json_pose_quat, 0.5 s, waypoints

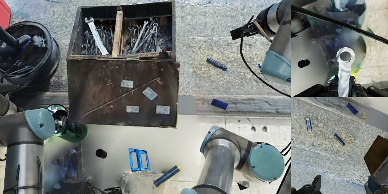R 375 -364 417, 48 1 -88, 0 100 1, 88. L 328 417 276, -8 6 -100, 51 86 1, 22. Camera 4 -7 1064, 38 1 -93, -28 -95 -13
{"right": {"position": [0.375, -0.364, 0.417], "rotation": [0.247, 0.001, 0.969, 0.006], "gripper": 0.088}, "left": {"position": [0.328, 0.417, 0.276], "rotation": [0.046, -0.265, -0.963, -0.018], "gripper": 0.022}}

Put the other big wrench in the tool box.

{"left": {"position": [0.462, 0.306, 0.355], "rotation": [-0.058, -0.076, -0.995, -0.014], "gripper": 0.000}}
